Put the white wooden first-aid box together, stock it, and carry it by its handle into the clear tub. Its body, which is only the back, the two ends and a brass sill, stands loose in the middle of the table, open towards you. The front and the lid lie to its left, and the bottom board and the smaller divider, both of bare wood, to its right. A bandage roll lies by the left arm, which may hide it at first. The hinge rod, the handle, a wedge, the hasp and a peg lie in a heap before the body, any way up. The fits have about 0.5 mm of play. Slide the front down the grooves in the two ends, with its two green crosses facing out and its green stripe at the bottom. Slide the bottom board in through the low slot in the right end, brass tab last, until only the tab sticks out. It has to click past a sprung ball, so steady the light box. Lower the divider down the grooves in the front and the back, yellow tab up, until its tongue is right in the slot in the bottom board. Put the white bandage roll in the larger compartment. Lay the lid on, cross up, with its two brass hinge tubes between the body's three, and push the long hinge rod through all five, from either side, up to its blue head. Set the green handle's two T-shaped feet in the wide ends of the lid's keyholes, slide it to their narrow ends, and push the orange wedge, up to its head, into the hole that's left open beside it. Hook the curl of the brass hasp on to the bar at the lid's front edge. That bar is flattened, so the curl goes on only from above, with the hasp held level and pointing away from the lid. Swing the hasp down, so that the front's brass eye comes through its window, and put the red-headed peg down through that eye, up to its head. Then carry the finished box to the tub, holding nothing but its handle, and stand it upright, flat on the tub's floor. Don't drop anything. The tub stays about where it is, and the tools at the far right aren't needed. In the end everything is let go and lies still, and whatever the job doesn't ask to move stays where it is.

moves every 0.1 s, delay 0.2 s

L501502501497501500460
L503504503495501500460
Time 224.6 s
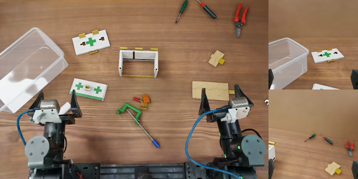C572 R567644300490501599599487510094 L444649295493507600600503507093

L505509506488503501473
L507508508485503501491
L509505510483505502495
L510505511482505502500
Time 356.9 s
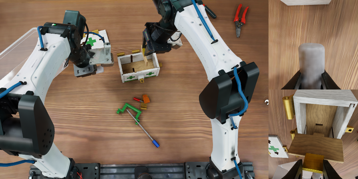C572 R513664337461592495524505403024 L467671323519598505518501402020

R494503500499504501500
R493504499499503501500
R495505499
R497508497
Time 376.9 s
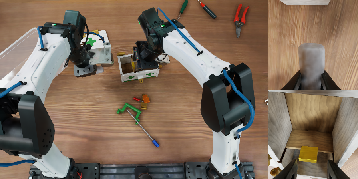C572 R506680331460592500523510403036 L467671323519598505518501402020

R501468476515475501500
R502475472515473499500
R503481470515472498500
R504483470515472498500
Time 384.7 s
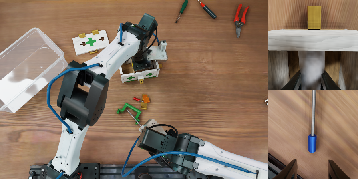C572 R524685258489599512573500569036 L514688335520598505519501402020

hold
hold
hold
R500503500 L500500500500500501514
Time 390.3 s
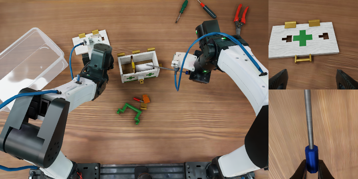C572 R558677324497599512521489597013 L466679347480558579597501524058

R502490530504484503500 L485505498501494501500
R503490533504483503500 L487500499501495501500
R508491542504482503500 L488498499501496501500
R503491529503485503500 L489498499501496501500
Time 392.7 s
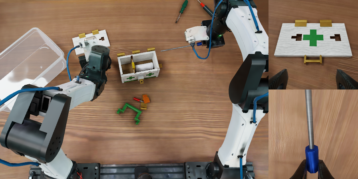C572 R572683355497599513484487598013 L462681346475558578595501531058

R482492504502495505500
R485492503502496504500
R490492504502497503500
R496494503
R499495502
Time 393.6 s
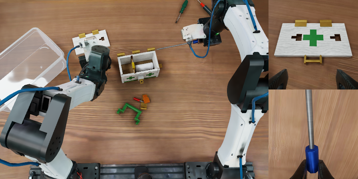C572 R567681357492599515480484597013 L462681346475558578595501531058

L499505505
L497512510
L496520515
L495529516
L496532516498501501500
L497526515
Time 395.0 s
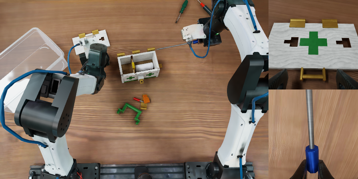C572 R567681357492599515480484597013 L459690353475556579595499531058

L500509501
L500504501
hold
L500499501501500500460
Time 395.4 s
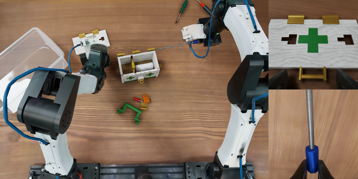C572 R567681357492599515480484597013 L459692354475557578595500530058

L500500500500499500460
L500502499499499500463
L500502499499499500468
L500501499500499500468
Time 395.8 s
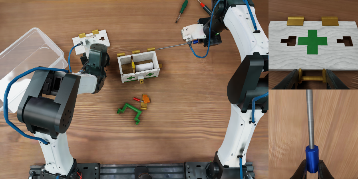C572 R568681357492599515480484597013 L459692355475556579595500530033

L500501498500499500468
L500497498
L500493498
L501487498
L503481497500500500490
L504471496
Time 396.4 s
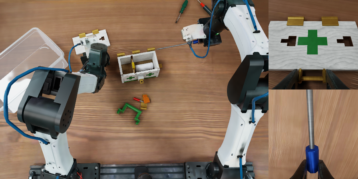C572 R568681357492599515480484597013 L459692355475557578595500531033

L506461496
L515446493504501500490
L525432492507502499490
L538424490510502498490
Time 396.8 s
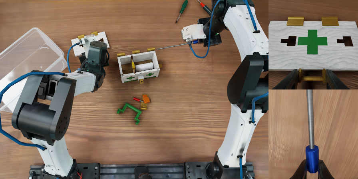C572 R568681357492599515480484597013 L459689350474563573595505530033

L544424488512501497490
L543440485511500496490
L539454483510499496490
L534463482508498496490
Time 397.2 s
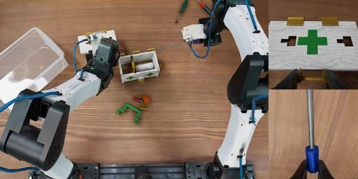C572 R568681357492599515480484597013 L473673344479562575597505524033

L534468482508498497490
L536469483510498496490
L538471481509498495490
L524473488508497496490
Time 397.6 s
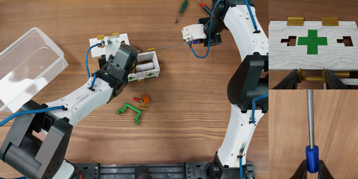C572 R568681357492599515480484597013 L485670337481562576598505521033

L523476489508497495490
L526480486508497496490
L534483482508498496490
L526484488508498496490
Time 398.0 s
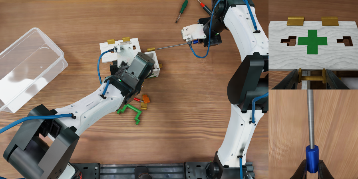C572 R568681357492599515480484597013 L494669331482561577598504520033

L520489491507497496490
L515494492506496498490
L517496491505497498490
L517495491505498498490
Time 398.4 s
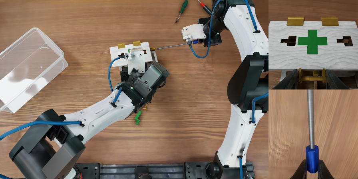C572 R568681357492599515480484597013 L503669326484560579598501518033

L511492495505497498490
L508493496505497498490
L507495497505498499490
L507496496504498499490
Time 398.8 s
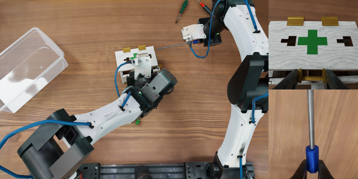C572 R568681357492599515480484597013 L507670324485559579598501518033

L507498495504499499490
L507499495503499499490
L507501494
L506501494
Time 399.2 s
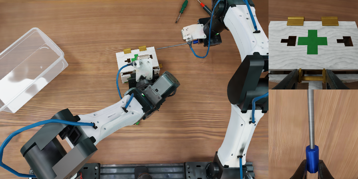C572 R568681357492599515480484597013 L508671323484558580598500520033

L505501495
L505501496
L504500496
L504500496
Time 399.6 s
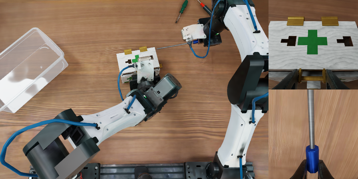C572 R568681357492599515480484597013 L509671322483557580598500520033

L504500496
L504500496
L503500497
hold
hold
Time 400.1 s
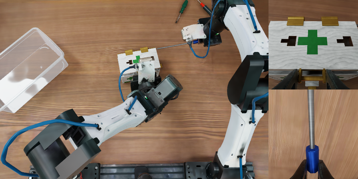C572 R568681357492599515480484597013 L509671321484557581598500520033

hold
L500500498
L499500498
L496501498
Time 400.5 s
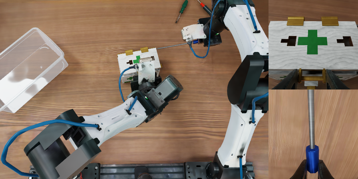C572 R568681357492599515480484597013 L510671321485557581598499520033

L495501498
L495501498
L495501498
L495501498
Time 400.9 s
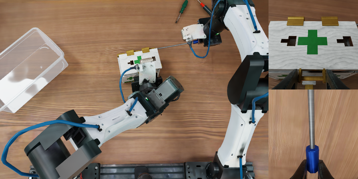C572 R568681357492599515480484597012 L511671321485556581598498519033

L495501498
L496501498
L497502499
L498502500499500501490
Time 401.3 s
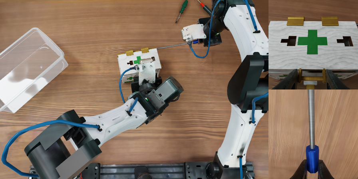C572 R568681357492599515480484597012 L510671321484556581598499520033

L499503501
L498501504499499500490
L498501504
L499502504499499501490
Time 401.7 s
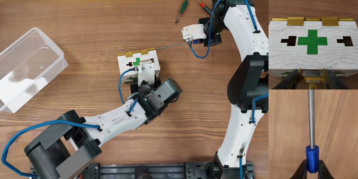C572 R568681357492599515480484597012 L509673320484557581598500519033

L500502504
L500502504
L500501505
L500501505
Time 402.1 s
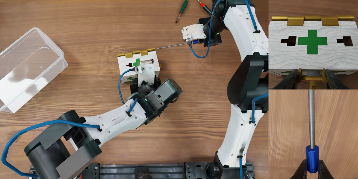C572 R568681357492599515480484597012 L509673320484558580598501519033

L500501505
L500501505
L500500505
L500500504
L500500503
L500500503
L500500502
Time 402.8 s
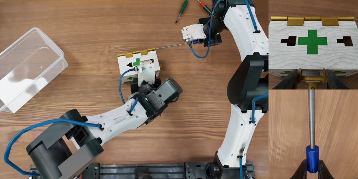C572 R568681357492599515480484597012 L509673320483557580598501520033

hold
hold
hold
L500499500500501500526
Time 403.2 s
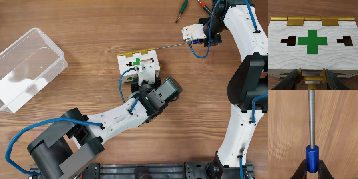C572 R568681357492599515480484597012 L509673321483557580598501521033

L500500500500501501526
L500500500500501501522
hold
L502500499
L501500499
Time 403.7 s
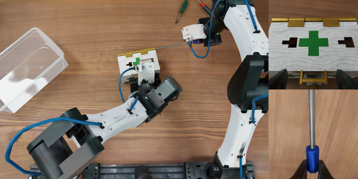C572 R568681357492599515480484597012 L509673321482557580598502520058

hold
L503498497
L503497496
L503493495
L503489494
L505483495
L507478495503500496500
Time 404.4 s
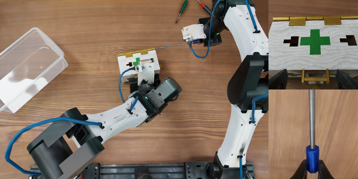C572 R568681357492599515480484597012 L508674320481559579598505520058

L506476498503501495500
L504475501504501495500
L504476504503507496500
L503478507501513497500
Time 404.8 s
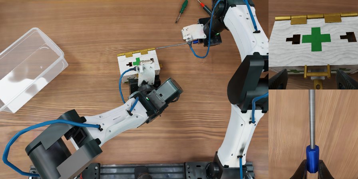C572 R568681357492599515480484597012 L508672319482559579598505519058

L501480508499520499500
L496488508497524503500
L498493507495527505482
L501496505495530506482
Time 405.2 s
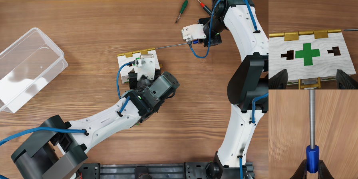C572 R568681357492599515480484597012 L510665324496556582600499506058

L503495505495531505491
L504495504496532504500
L506495503497532503500
L507495502497533503500
